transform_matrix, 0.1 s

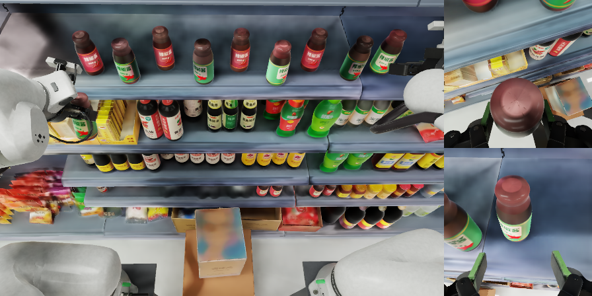R 524 -509 412, 77 7 -64, 9 -100 -1, 81. L 412 393 338, 50 -11 -86, -25 -97 -3, 58. Camera -119 24 1025, 52 -2 -85, -1 -100 2
right matrix: 0.637 0.089 0.765 0.524 0.050 -0.996 0.074 -0.509 0.769 -0.008 -0.639 0.412; gripper: 0.081
left matrix: 0.830 -0.254 0.496 0.412 -0.233 -0.967 -0.106 0.393 0.506 -0.028 -0.862 0.338; gripper: 0.058

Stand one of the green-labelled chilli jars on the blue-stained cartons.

right matrix: 0.638 0.088 0.765 0.526 0.051 -0.996 0.072 -0.510 0.769 -0.007 -0.640 0.412
left matrix: 0.830 -0.322 0.455 0.408 -0.303 -0.946 -0.116 0.361 0.467 -0.042 -0.883 0.321; gripper: 0.040
